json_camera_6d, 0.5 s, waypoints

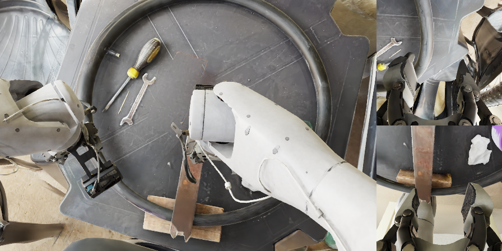R 51 69 926, -1 33 94, 100 5 0, 69. L -225 50 930, -3 26 96, -82 54 -18, 59. Camera 1073, 0 -21 -98
{"right": {"position": [0.051, 0.069, 0.926], "rotation": [0.043, -0.943, 0.329, 0.999, 0.045, 0.000], "gripper": 0.069}, "left": {"position": [-0.225, 0.050, 0.930], "rotation": [0.567, 0.799, -0.199, -0.823, 0.540, -0.176], "gripper": 0.059}}

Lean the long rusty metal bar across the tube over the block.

{"right": {"position": [0.060, 0.065, 0.917], "rotation": [0.036, -0.950, 0.309, 0.999, 0.037, -0.001], "gripper": 0.070}, "left": {"position": [-0.225, 0.050, 0.930], "rotation": [0.566, 0.800, -0.199, -0.823, 0.539, -0.177], "gripper": 0.060}}
